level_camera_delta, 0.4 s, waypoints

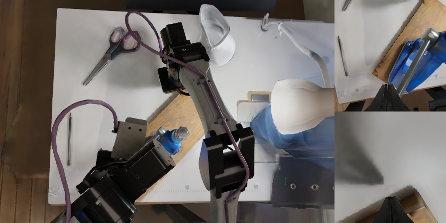R 159 970 224, 8 100 0, 96 -8 25, 0. L 15 745 16, 9 93 36, 99 -3 -17, 0. Camera 1004, 13 98 14, 99 -14 0

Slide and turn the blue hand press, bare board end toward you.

R505515498498501500500 L533490448513505498500
